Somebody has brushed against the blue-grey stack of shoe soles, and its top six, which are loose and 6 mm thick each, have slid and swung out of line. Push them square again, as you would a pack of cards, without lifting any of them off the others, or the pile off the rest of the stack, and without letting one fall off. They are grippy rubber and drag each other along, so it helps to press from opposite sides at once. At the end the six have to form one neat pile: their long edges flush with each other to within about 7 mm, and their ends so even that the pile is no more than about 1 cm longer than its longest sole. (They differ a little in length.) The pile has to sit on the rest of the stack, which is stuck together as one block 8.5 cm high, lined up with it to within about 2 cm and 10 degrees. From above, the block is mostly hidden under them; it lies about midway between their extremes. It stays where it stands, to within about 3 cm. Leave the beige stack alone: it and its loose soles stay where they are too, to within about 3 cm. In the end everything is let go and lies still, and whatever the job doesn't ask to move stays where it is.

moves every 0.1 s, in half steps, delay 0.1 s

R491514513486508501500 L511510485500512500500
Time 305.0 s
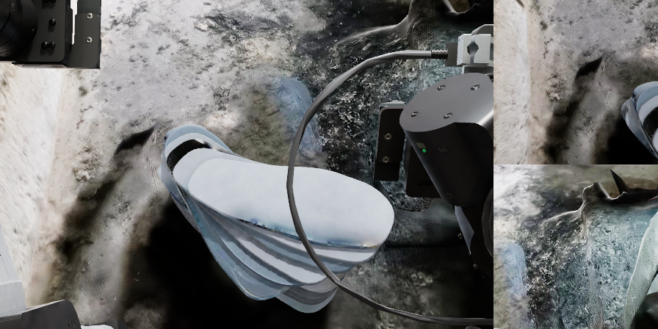C561 R539623329505554584600499494098 L446623352500588547600502495098

R481528525472516502500 L520518471500524500500
R466538540462522506500 L533524456500534498500
R457538549461524514500 L541518450506540498500
R455538549463526520500 L545520445506542498500
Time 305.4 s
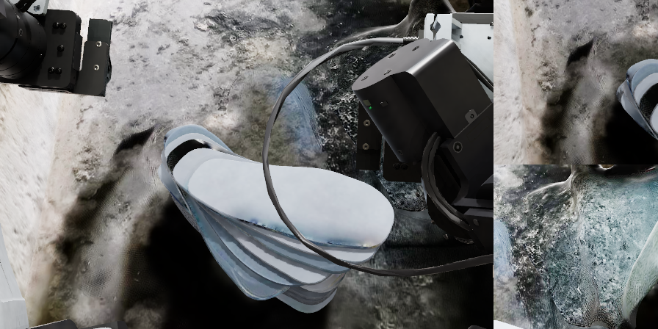C561 R536630333514568572599493487098 L449628347505590543599502485098

R451538549465528522500 L547524443506544498500
R462522534479520521500 L536516462506532498500
R462524536479522521500 L540518462504534498500
R462522540477524521500 L543524453504536496500
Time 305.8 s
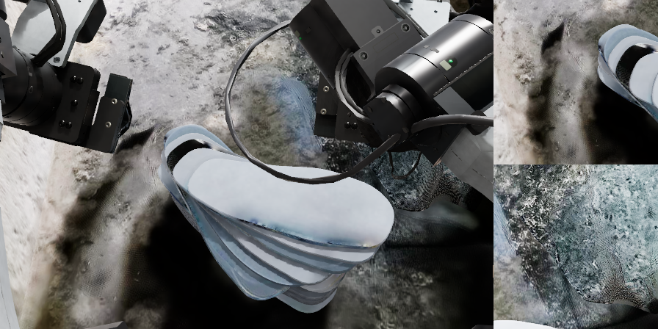C561 R530639340519582554597493477098 L454633338513590542595502468098

R466520536481520517500 L538516462504530496500
R462530536477520517500 L542516457504532496500
R460526538477522521500 L544520457504536496500
R466518538483520519500 L538518464502530496500
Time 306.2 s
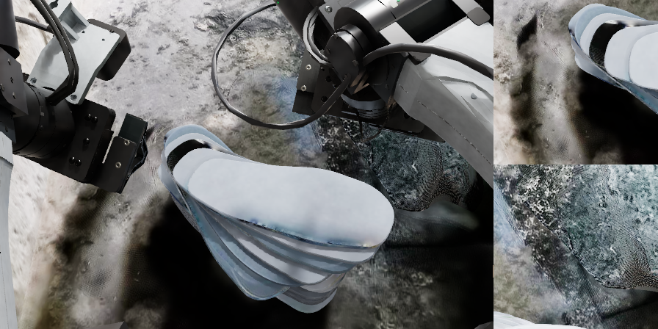C561 R526644346519590539595494468098 L459637331519590540589501455098

R468522532481520517500 L536514466504530498500
R470516530481518517500 L534514468504528496500
R468516534483518517500 L532516466502526496500
R473514526487514515500 L527508476502522496500
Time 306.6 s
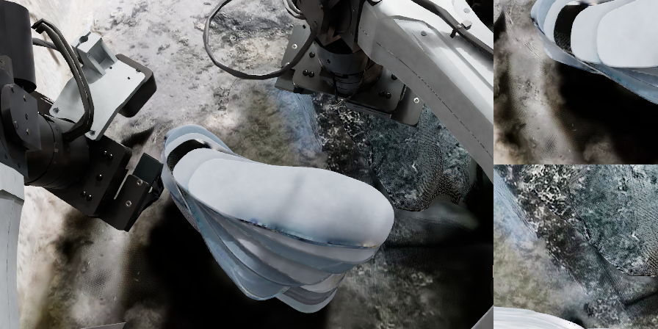C561 R522649351516595525592495461098 L463640325524590537582501443098

R477508521489514515500 L525506481502520496500
R481504519491514513500 L523506481502518496500
R481504521493512512500 L521506481502518496500
R481506519493512510500 L521506483502516496500
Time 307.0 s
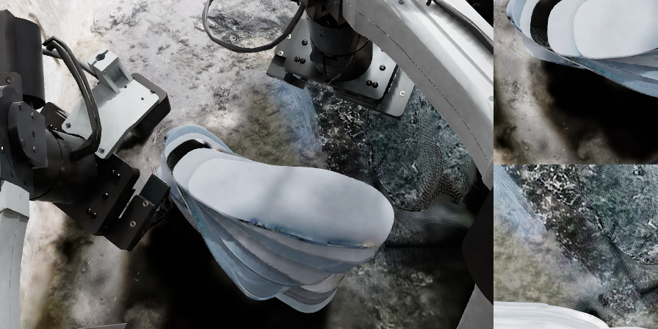C561 R520652354512598517590496456098 L466642322527590534578501437098

R483504517493510510500 L521504483502516496500
R483506519492510508500 L521504483502516496500
R483506519492510508500 L519504483502514496500
R487502517494510506500 L515502489502512496500
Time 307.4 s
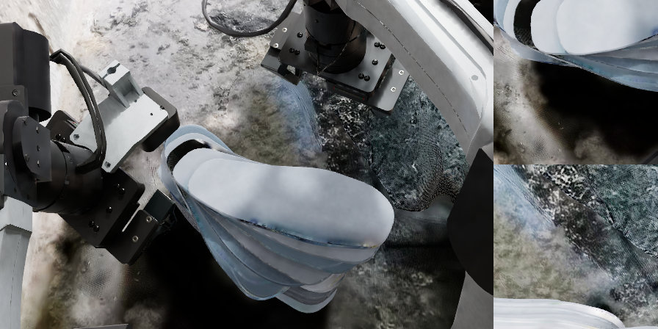C561 R518654356509599512588497453098 L467643319529590533573501432098

R491498513498508506500 L514500491502508494500
R493494510502506506500 L512498493502506494500
R493494510502504504500 L510498495502504496500
R494494508 L510498495502504496500
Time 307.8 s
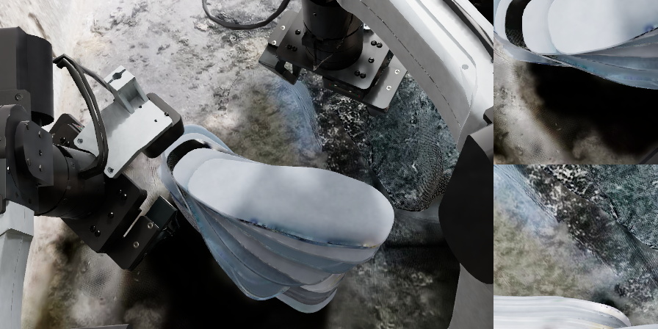C561 R517655356508599509587497451098 L468644318530590532572501430098

R496494508 L510498495
R496496508 L508498496
R498500504 L506498498
L504498500
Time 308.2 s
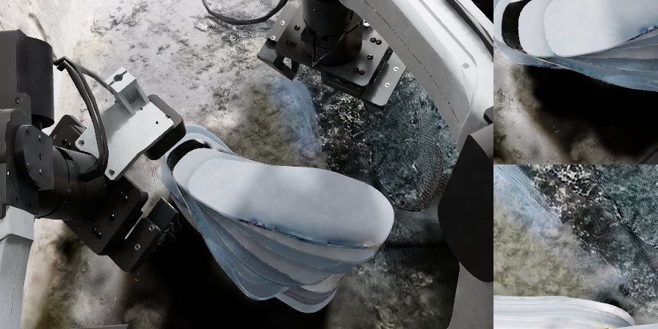C561 R516654357507599510587499450098 L469643318532589533571501430098

hold
hold
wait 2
R500522502490502505495 L500530492498500502495
R500544504483504511495 L501558484496498504495
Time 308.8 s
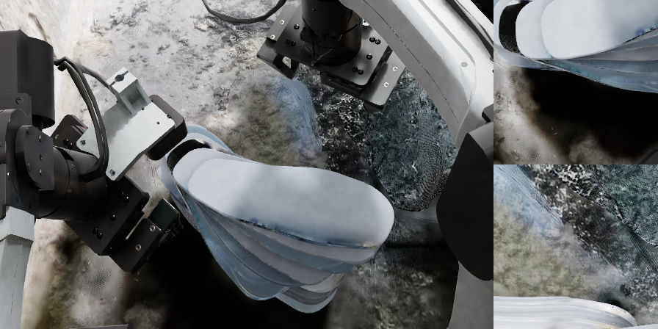C561 R516655357507599509586499449096 L470645317532589532570500429096

R498556502477504513500 L499570482496496504500
R494564498475502515489 L495574484496494506489
R492572492473500518489 L493578486496492508489
R493580488471500518495 L493582484494492508495
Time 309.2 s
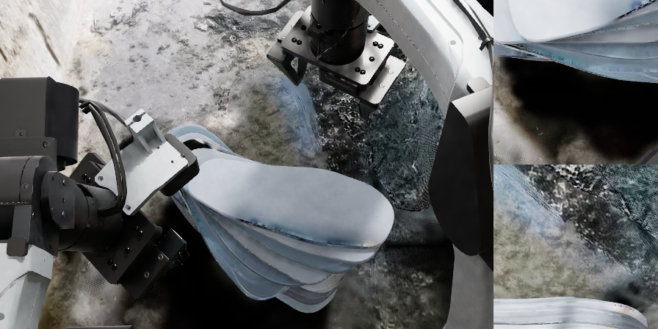C561 R517661359501600499584499445086 L471656314532590530569499427086

R495562486477498513500 L491556490496490508500
R493560484477498513489 L492556492496488508489
R491562484477498515489 L494566496498488508489
R493574484473500518495 L494582492494488508495
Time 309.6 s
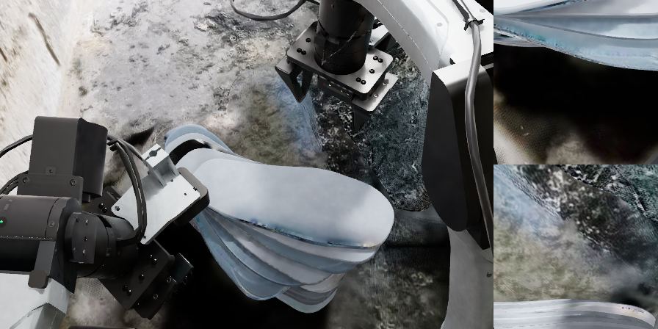C561 R517670360494599489582499443075 L471667311530591528569499427075

R495560482477498513500 L490556497496488506500
R491556477475500517495 L492556502496488508495
R486558473473500522495 L496564508498490508495
R488554473473500520500 L494560504494490508500
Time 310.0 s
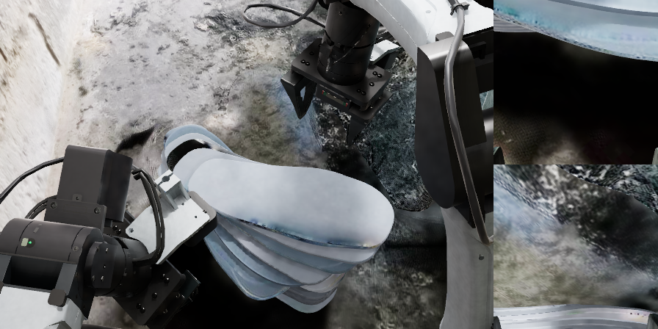C561 R516679359486596478581498442070 L472679310528592526569499428070

R480536463481498513500 L496532504496488508500
R471514456490496509500 L503508510500490506500
R469504452494498506500 L507504510500490504500
R465494450 L507504512500488504500
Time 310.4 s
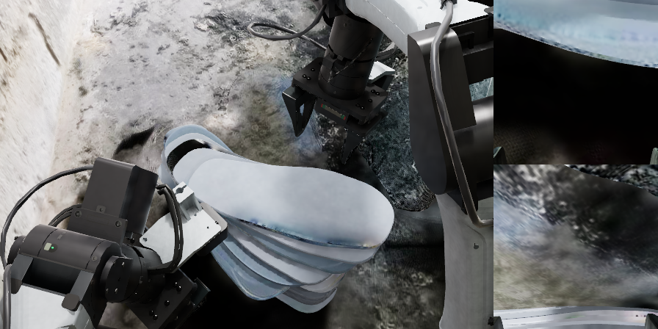C561 R515685356481593469581497441069 L474684310527593524569499428069

R465482454 L509504512500488504500
R467476458 L509504512498488506500
R472478460 L511502511498488506500
R474480459 L513500515500486504500
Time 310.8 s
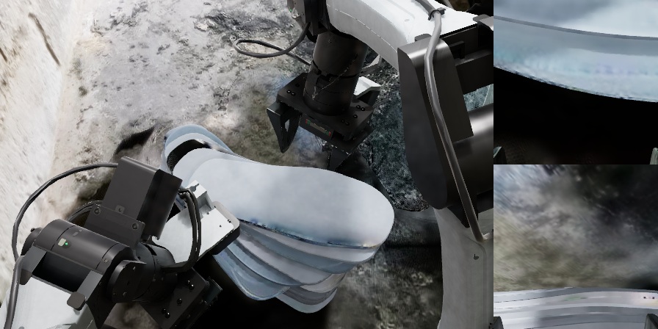C561 R510685350480592467581496441069 L477685310527594523569499427069

R476482461 L517494519498486508500
R476484461 L519490521495486512500
R476484463502500502506 L520476531502486506505
R476484461502500502506 L521460547516486495505
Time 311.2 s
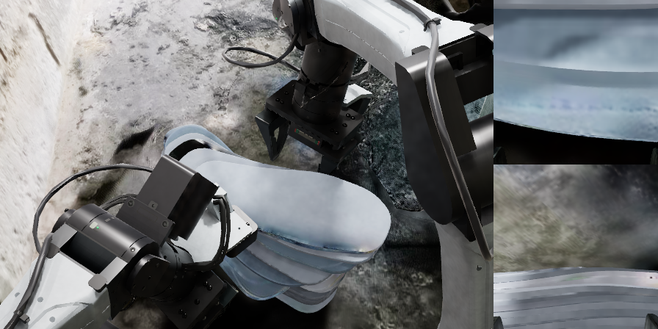C561 R506683347481593468581496441070 L481686310522596517569497428069

R478484463502500504509 L521460549518488493509
R482484465500500504506 L521466547514490495507
R484484467500500504509 L521470547510492497510
R484484467500500504507 L523466549512492497507
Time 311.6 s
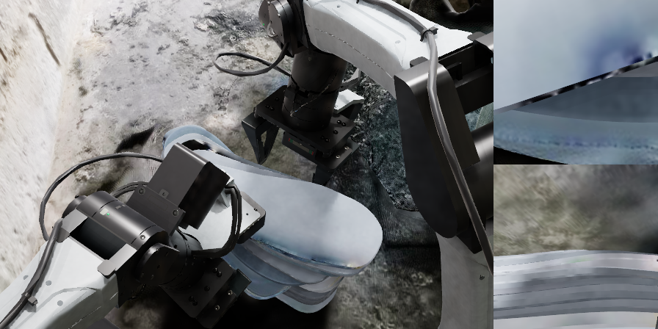C561 R504682344481593469581497441081 L483684313522595520570498429081

R486486467 L521466545512492495500
R486488469498498504506 L521462543514492495506
R488488471496498504506 L521460545516492493506
R486490471496498504500 L521458545516492493500
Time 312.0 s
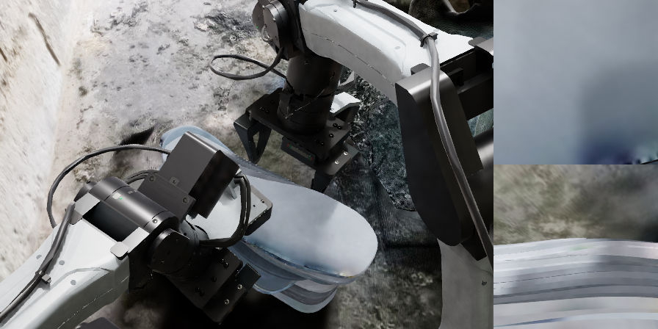C561 R503681343481593469581497441090 L484684315521596518570498429090

R484488471496498506507 L523456547518492491507
R484488469494498506507 L525450551519492489507
R486488471494498506500 L523454545517490489500
R488488471496498506500 L521456543517492489500
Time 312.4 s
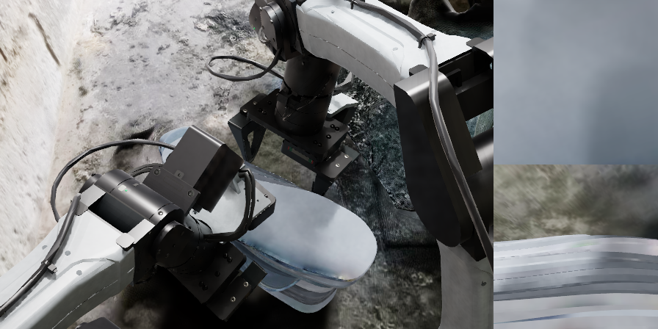C561 R502681342480593469581498441098 L485683316521596518570498429097

R488488471496498506500 L520458541517492489500
R488488471496498506500 L520458541517492489500
R488488471496498506500 L520458541517492489500
R488488471496498506500 L520458541517492489500
R491490477496500506500 L514466533514492493500
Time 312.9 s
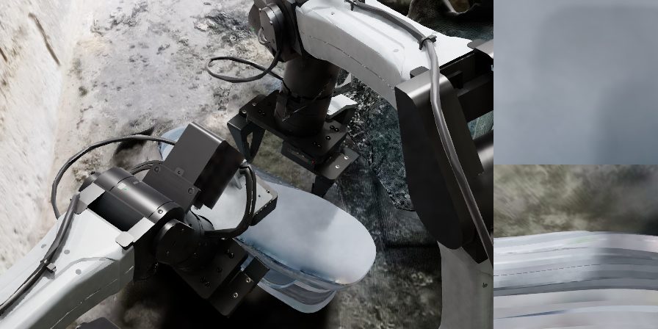C561 R502680341480593469581498441098 L486682317523595521570499429098

R491496481494500504500 L505480522508494498500
R491498482494498504500 L501488516506494500500
R491498482494498504500 L501488514506496500500
R491498484494498504500 L501488514506496500500
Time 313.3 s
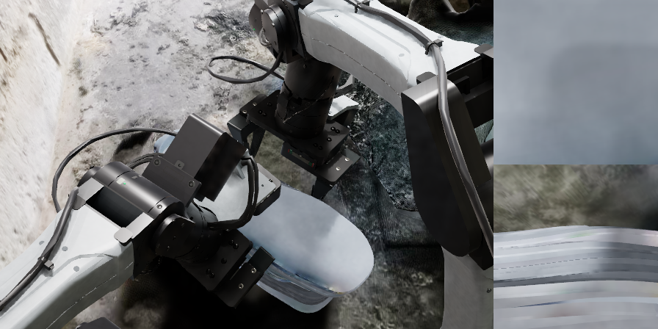C561 R502679341480593471580499441098 L487680319525594522571498430098

R491498484494498504500 L501488514506496500500
R491498484494498504500 L501488514506496500500
R491498484494498504500 L501490514506496500500
R491498484492498504500 L501490514506496500500
R491500484492498504500 L501490514506496500500
R489500485494498504500 L501490514506496500500
R489498485494498504500 L501490512506496500500
R491498484492498504500 L501490514506496500500
R504500502496496502500 L488496497504498502500
R517502519498494500500 L473500480502500504500
R520490537504482498500 L454492475496486508500
R521482559512470493500 L440492469487472513500
R532476566521460491495 L432490474479462517494
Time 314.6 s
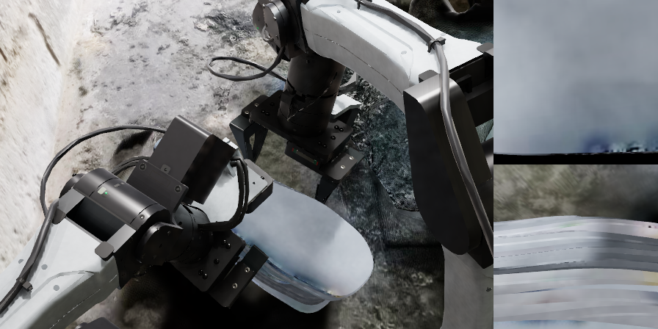C561 R502677340480592467583498444098 L485676318524593527574500433098

R552472563527456488495 L431486478477456517494
R571472542531454484487 L433480490475456515486
R580470529533452484489 L434482498473456516489
R587468511537452486482 L434492510471458514481
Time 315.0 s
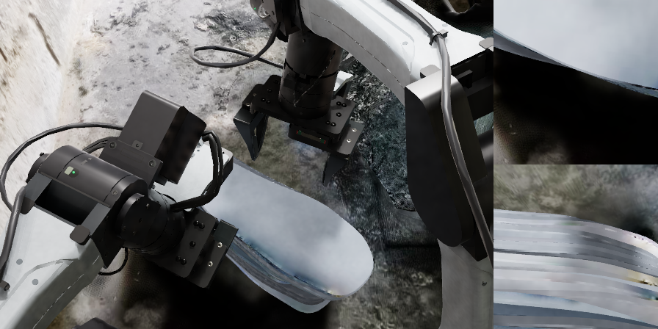C561 R505672342486594469593501462086 L476668319514596525588499453084

R594472492535452484486 L433500514469460512485
R595482484533452484479 L433506518469460510478
R593490485533452484485 L437508520466462508484
R589496483533454486479 L439514520466464506478
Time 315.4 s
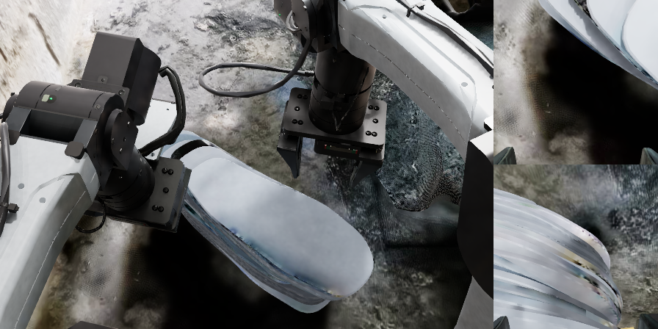C561 R515667335493598479599504485059 L465665328504599517598499479056

R587500481533454486485 L441516521466464504484
R581502475533454488481 L451520523466462502479
R574504470531454488487 L460524528464462500486
R568506466531454488485 L468526532464460496484
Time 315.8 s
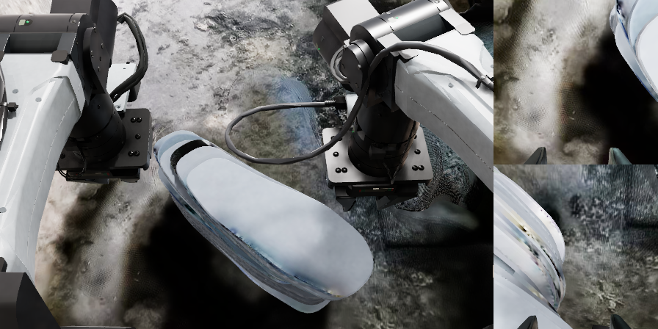C561 R524666325495600492599506508032 L456665339500600506600499502027

R562508464531456490490 L474528534466456494490
R552510463529456490492 L486530533465456492491
R544510461530456492500 L494530532465454490500
R528514466528456494500 L508538528465454488500
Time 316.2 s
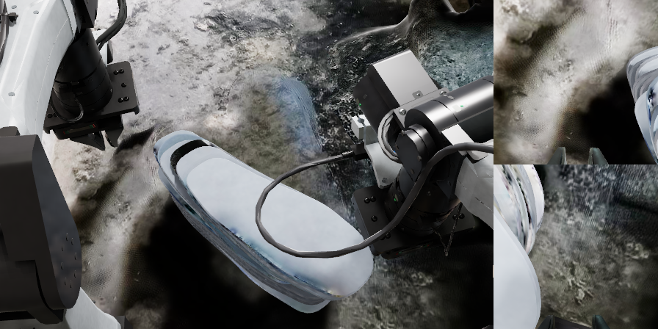C561 R530667314492600504595507531018 L451667352501600496597500525011

R514518467528456494500 L517542521467452486500
R502526474526458496500 L527548512467452484500
R495530480526462498500 L528550506465450482500
R497534490526464500500 L532552500465450480500
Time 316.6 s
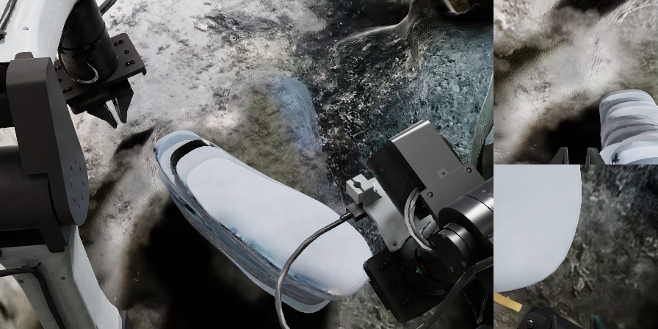C561 R530671303484598513583506555017 L451672362508599488588499547010

R502536500524470499500 L532550492467454480500
R505526510520478497500 L525540483471464484500
R507522518516480497500 L521534481475468483500
R507518522516482499500 L519532479477472485500
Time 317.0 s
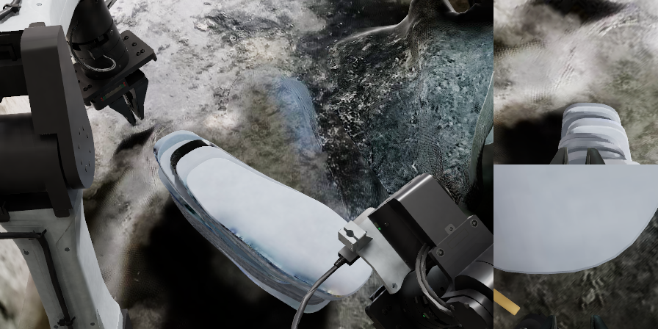C561 R529677299477596518573504569017 L455678366517597483576498565010

R509518521516482499500 L517534479477476485500
R507516522516482499500 L515534479477478485500
R507510522514486497500 L513530475477482487500
R503504524512492495500 L512522469481488489500
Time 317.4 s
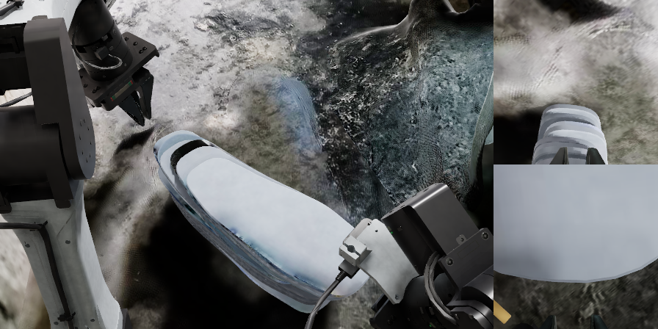C561 R528681299472594519565504576017 L456680367523596482567498574010

R500498528510496495500 L516518463483494491500
R500496530510502493500 L518516459483498491500
R504498528508504492500 L517516453481500491500
R507498524505506490500 L515516453482502493500
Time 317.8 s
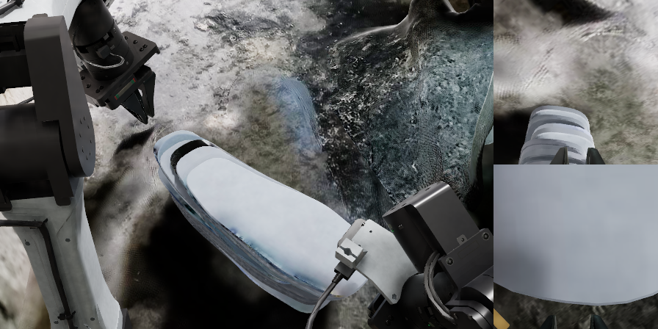C561 R527681300469593520562504579017 L457681368525595483564497577010

R511498523505508490500 L513516453482502493500
R512498525508508492500 L511516453482502493500
R514496525508508492500 L511516453482502493500
R514496525508508492500 L511516453482502493500
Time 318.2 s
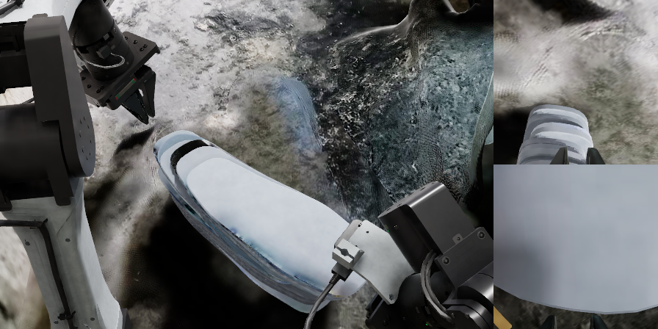C561 R526681300469593519561504579017 L457681368526595483563497577010

R513498521508506492500 L508512461486502495500
R509496518508504494500 L506504474490504497500
R505494514506502496500 L503500486496504498500
R502494508 L502500494
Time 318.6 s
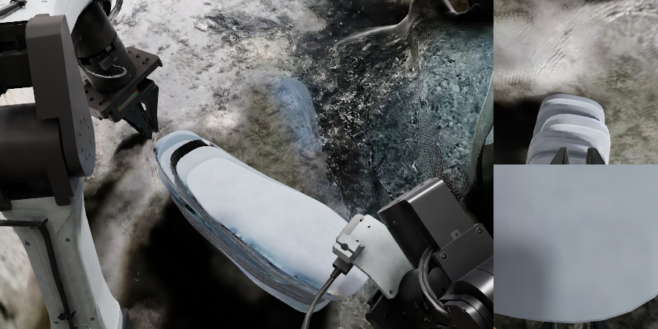C561 R528682302473594522563500578017 L458683363528593477563501578010

R500494506 L502500496
R498492504
R496492504
R496492502
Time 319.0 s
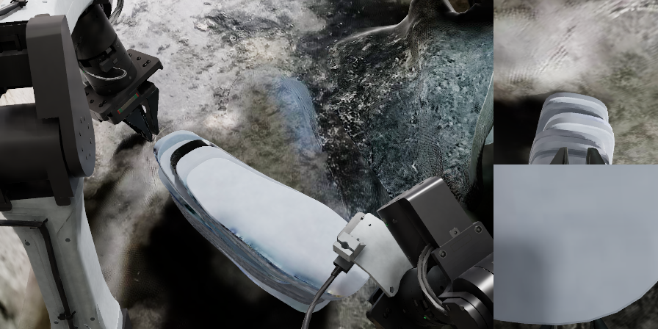C561 R528682303474594522564499577017 L458684363528593476564501577010

R496496500
hold
hold
hold
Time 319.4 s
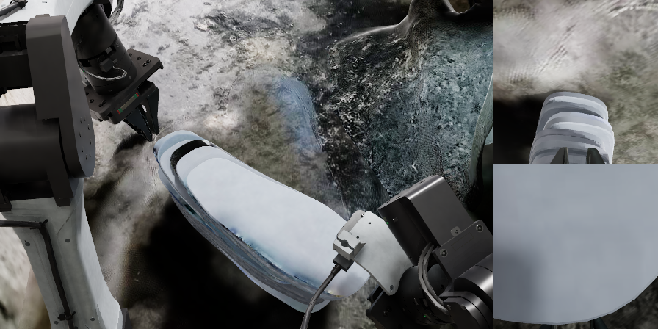C561 R528681303474594523563499577017 L458683363528593476564501577010

hold
hold
R492496506 L502498496
R485492511 L506494494
R481492515 L510494491
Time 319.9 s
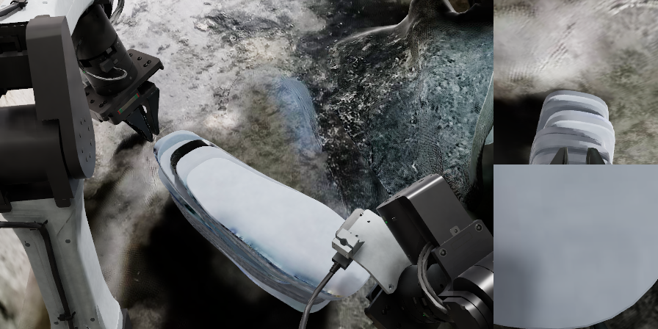C561 R527680304473593523563499577017 L458683362528593476564501576010

R479494513 L512494491
R479496515498502498505 L511496489498498500507
R477494515498502498505 L512496491498496500507
R477494515498502500506 L512496491498496500507
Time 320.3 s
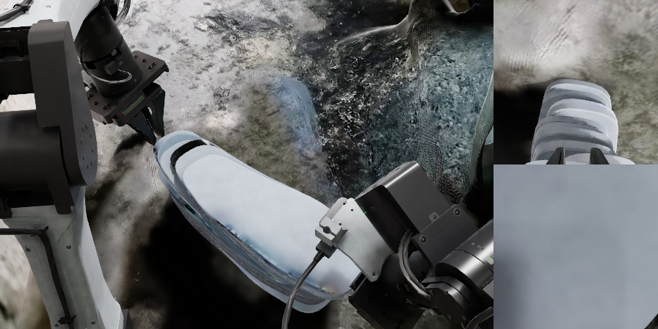C561 R523679307473594523563499578020 L460682361527593476566500575014

R475492515 L511494489
R475492515 L511494489500494500505
R473492518 L513496489
R483494513 L512498493
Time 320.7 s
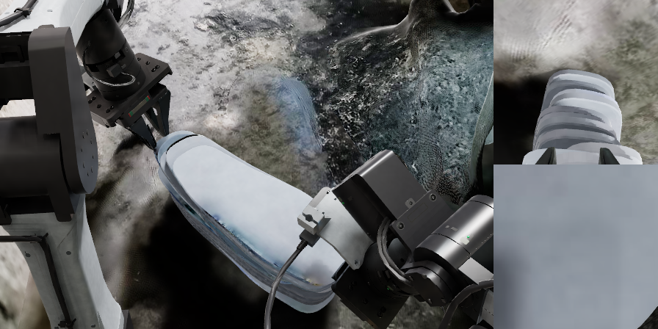C561 R519678309474594522563500578024 L461681359527593476566500576021

R485494511502502500505 L516500493
R485492511502502500505 L516500491496498496500
R483492511 L518498491496498494500
R483488513 L519498489494498494500
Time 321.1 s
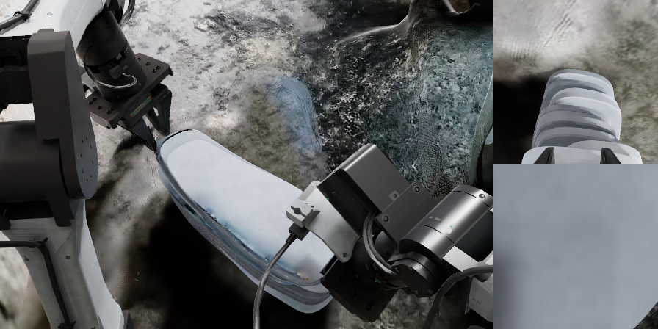C561 R517678310475594522563499578029 L461681359526594477565500576022

R483486513502502506500 L521498489494498492500
R483484513504502506500 L523498487494498492500
R485486511504500506500 L523498487494498492500
R488488509504500506500 L521498487494498492500
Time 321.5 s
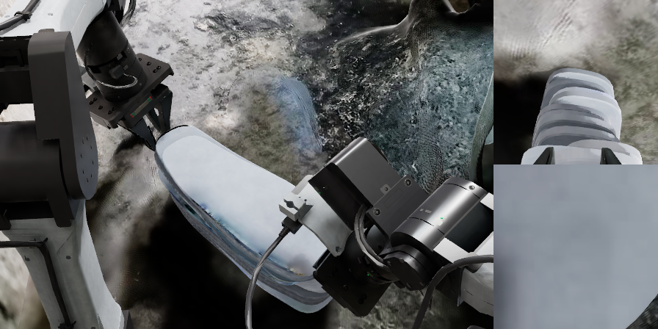C561 R515677312474594522563499577029 L462681359526594477565500576022

R492490506 L519500489494498492500
R492490506 L519500489494498492500
R492492506 L519500489494498492500
R492492506 L519498489494498492500
R494492506 L519500489494498492500
R494492506 L519500489494498492500
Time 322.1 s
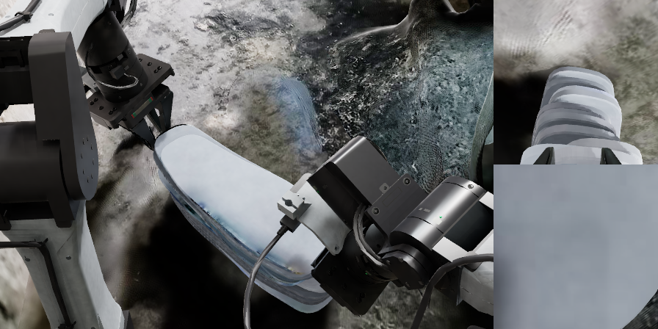C561 R515677312474594522563499577029 L462681358526594477565501576022

R494494506 L518500491496498492500
R494494506 L518500491496500492500
R494494506 L518500491496500492500
R496494504 L518500491496500492500
R496494504 L518500491496500492500
R496494504 L518500491496500492500
R496496504 L518500491496500492500
R496496504 L518500491496500492500
R496496504 L518500491496500492500
R496496504 L518500491496500492500
R496496504 L518500491496500492500
R496494504 L518500491496500492500
R510498493500500500500 L498500506498500494500
R525500483498500498500 L479500521
R539490474494514494500 L463488524502514500500
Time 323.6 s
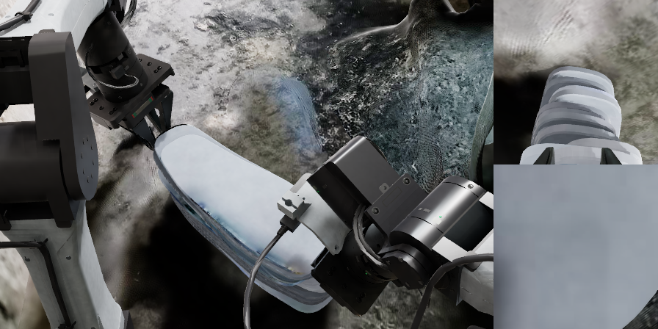C561 R515676312474594522563499577029 L462680358526594476564501577022

R548482467489526489500 L446480529510530507500
R553476481483536483500 L433472524519542515500
R554478499479542479500 L423466517525546521500
R553480519479544479500 L416462505527548524500
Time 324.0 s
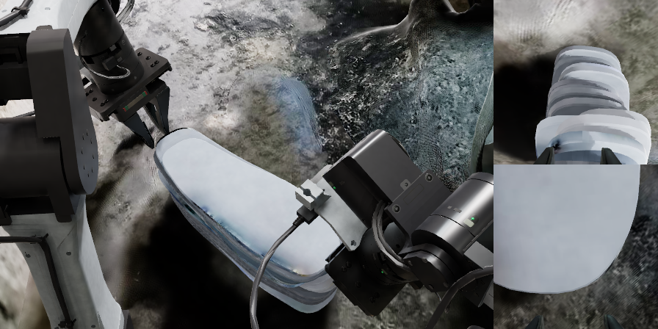C561 R519669311477594524572500569029 L462676357527592472574499568022

R558494527475544477500 L412452497532550526500
R550504535471540480500 L417460477532552526500
R540508540471538482500 L421476459528552526500
R529514542469538484500 L431486450525550525506
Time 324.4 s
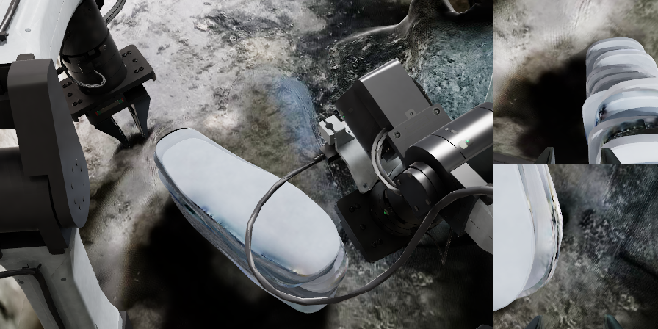C561 R525664321488597520587500549029 L457669352517596479588495548022

R524516539467538484500 L439490453527550524506
R514516539467540486512 L449492451527550522512
R506518538467542488512 L455494451527550522509
R496524534467542488515 L465498454527550520515
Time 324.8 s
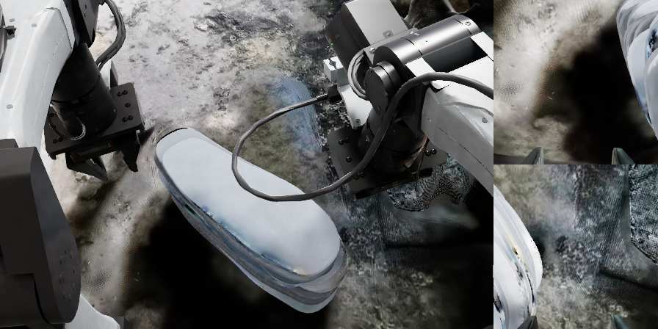C561 R525663334495599511595501531038 L455667339510599488597493524034

R488526531467544490510 L475502455527550518511
R482530527465546492515 L486508459527550518516
R477532525463546492511 L492512460527550516512
R473534520464546494513 L498518468527548514515
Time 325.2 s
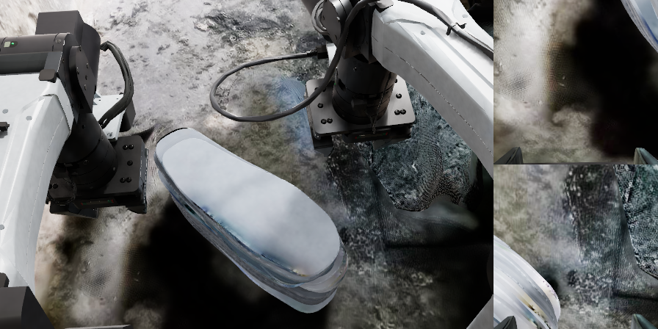C561 R520665346499600501600501510058 L457668327508600500600492498055

R471536516464546496509 L502522472527546512510
R468542506464548498509 L503532484527546510510
R468548502464548500505 L504540494527544508506
R471556492462548500500 L504546502524544507500
